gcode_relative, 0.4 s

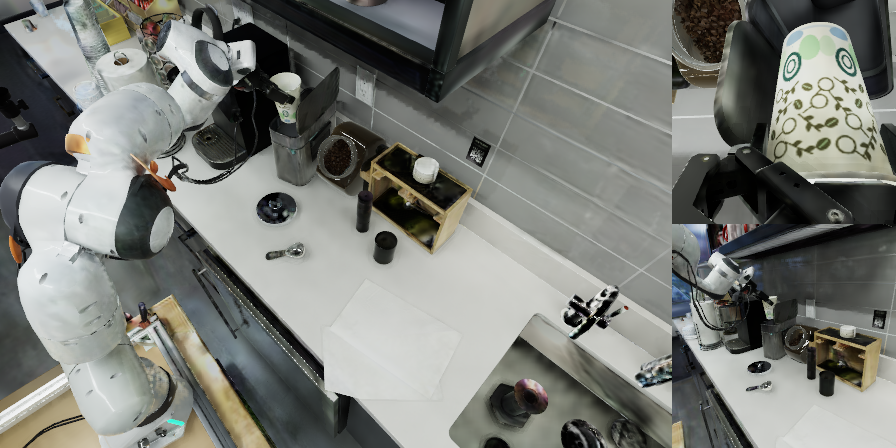R 671 354 319, 73 -10 -68, 11 99 -3, 82. Camera 201 -421 956, 37 45 -81, 77 -64 0

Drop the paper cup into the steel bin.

G91 G1 X7.4 Y-2.9 Z-46.6 A0.2 B-0.3 C-1.8 S81.7
